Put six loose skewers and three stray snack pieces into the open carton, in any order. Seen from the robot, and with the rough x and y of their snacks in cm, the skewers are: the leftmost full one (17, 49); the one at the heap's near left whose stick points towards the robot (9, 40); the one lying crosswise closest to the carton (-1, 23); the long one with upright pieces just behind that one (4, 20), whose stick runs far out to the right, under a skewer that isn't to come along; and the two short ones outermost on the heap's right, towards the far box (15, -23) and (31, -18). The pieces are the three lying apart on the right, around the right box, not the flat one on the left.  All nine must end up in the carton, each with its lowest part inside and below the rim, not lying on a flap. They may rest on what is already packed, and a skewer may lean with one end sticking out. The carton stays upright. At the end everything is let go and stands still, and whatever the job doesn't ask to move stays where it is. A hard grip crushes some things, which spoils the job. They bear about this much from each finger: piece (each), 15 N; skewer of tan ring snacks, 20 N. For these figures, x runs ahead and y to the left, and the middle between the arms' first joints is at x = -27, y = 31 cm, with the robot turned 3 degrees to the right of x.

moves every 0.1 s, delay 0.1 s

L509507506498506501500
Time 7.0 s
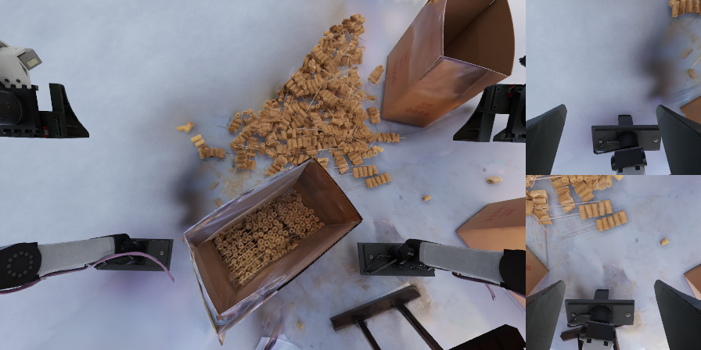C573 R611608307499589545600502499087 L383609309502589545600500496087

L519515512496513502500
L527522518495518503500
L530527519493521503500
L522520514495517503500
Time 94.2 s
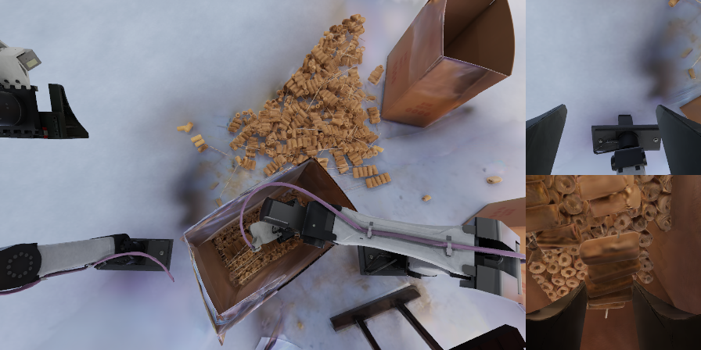C573 R514672269475596511460480589041 L383609309502589545600500496087

R499520500498498498500
R499520500498498498500
R499520500498498498500
R499520500498498497500
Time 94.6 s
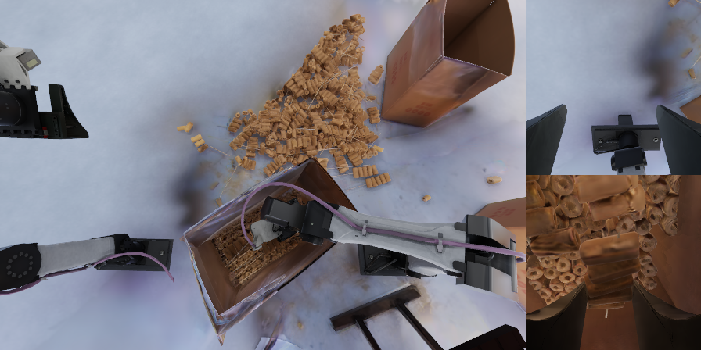C573 R514676269475596510460481590041 L383609309502589545600500496087

R499518499498498497500
R498515499499497498500
R498512499
R498511499
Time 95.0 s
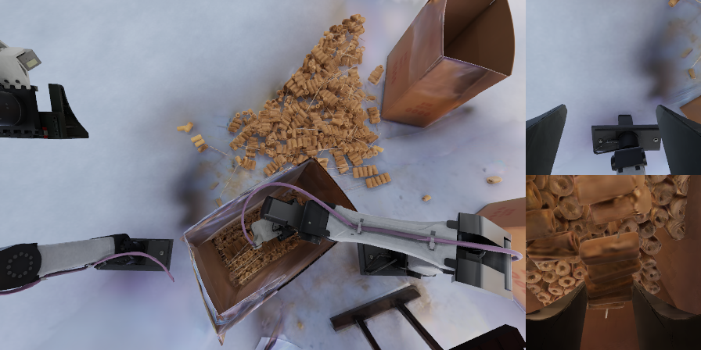C573 R514678269476597509460481590041 L383609309502589545600500496087

R498510499
R497510499
R499509499
R499506499
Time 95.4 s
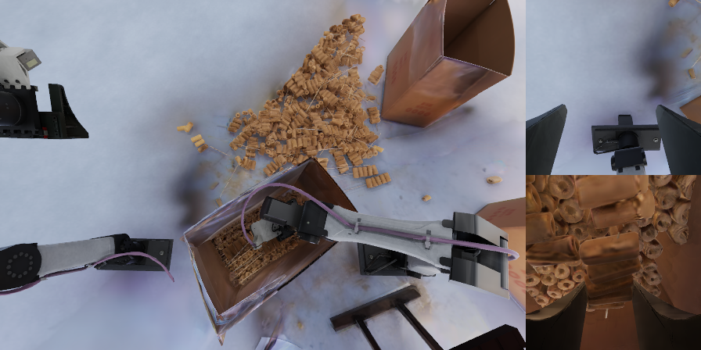C573 R514679269477597509458482589041 L383609309502589545600500496087

R499502499
hold
hold
hold
R499500500500501500516
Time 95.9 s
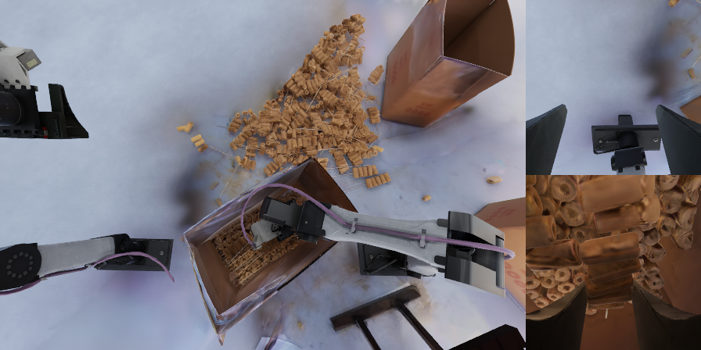C573 R514680269477597508457483589041 L383609309502589545600500496087

R499500500500501500516
R499500500500500500511
hold
hold
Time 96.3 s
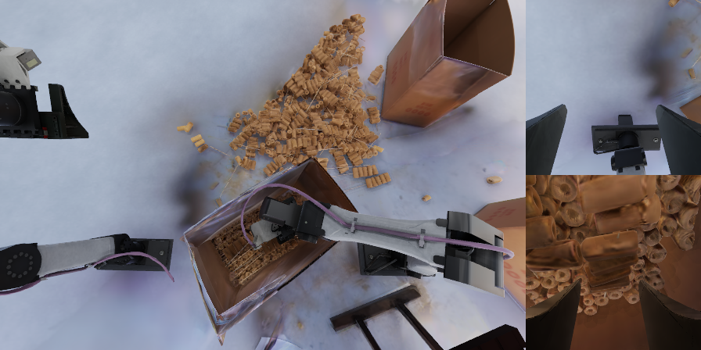C573 R514681269478597508457483589056 L383609309502589545600500496087

hold
R498486499501500502500
R498473498502499503500
R496451498503498506500
R491429500505498510500
R487413504507499515500
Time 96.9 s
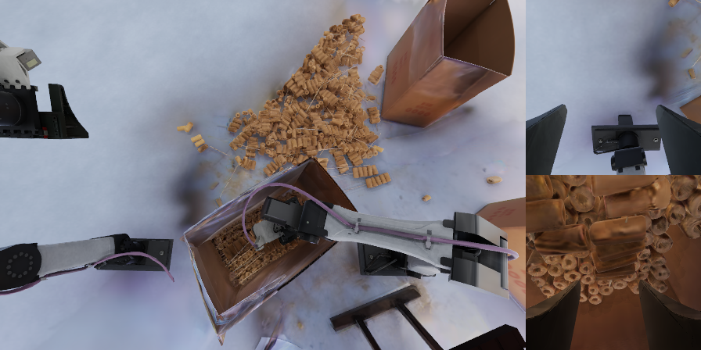C573 R516676268480598507457485589056 L383609309502589545600500496087

R489409506507500516500
R499412509506503514500
R505416512506506513500
R513418517506511513500
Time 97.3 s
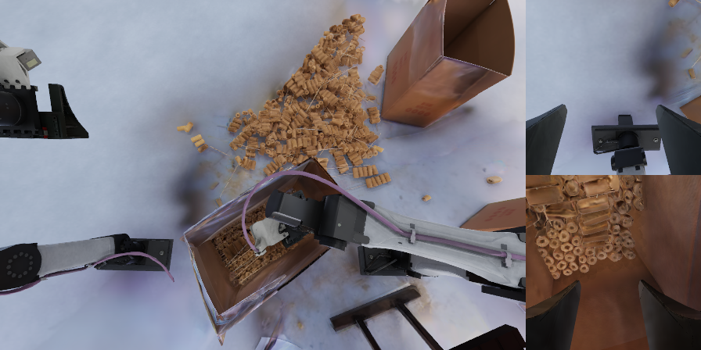C573 R514651269469594511459477588056 L383609309502589545600500496087

R521419522505515514500
R529424530506520514500
R533429535506523514500
R534446536505522512500
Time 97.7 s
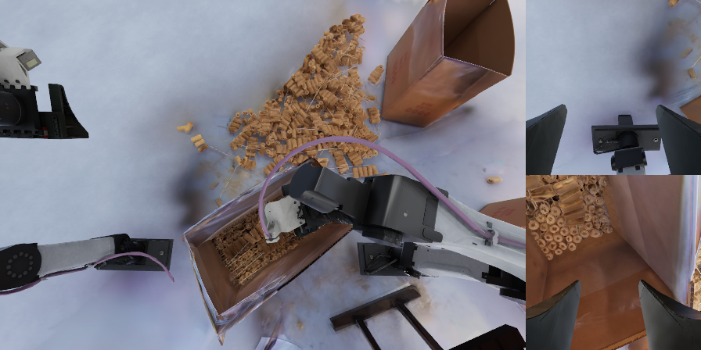C573 R520629276461590518475470592056 L383609309502589545600500496087

R532460535505521510500
R532469533504519508500
R532478533504519506500
R533483534504519506500
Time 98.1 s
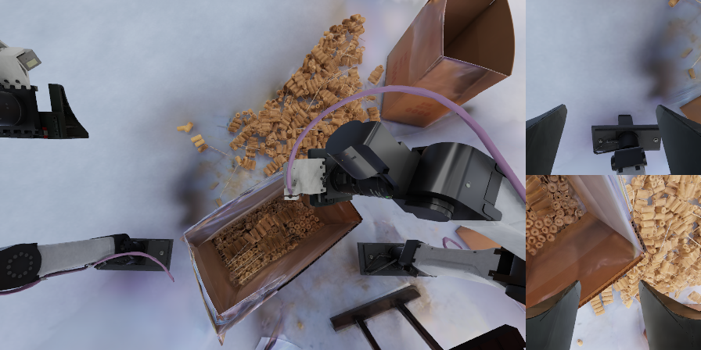C573 R528620288459586529497467594056 L383609309502589545600500496087

R533486534505518506500
R525488523504513505500
R525497521503513503500
R526503524502514502500
